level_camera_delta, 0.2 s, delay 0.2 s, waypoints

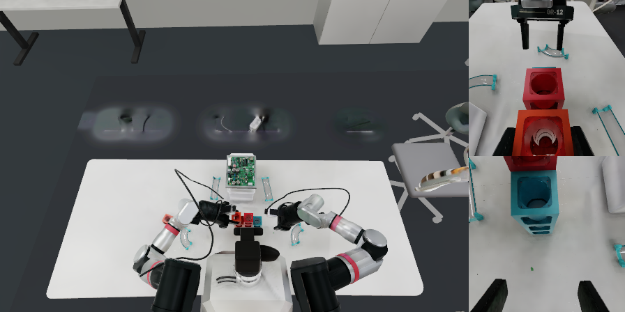R 187 1293 398, -47 88 5, 11 0 99, 66. L -22 1249 402, 85 53 -3, -4 0 -100, 45. Camera 1425, -2 86 51, 100 2 0

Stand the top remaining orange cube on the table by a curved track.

R500501500500500500501 L484488500499500500487
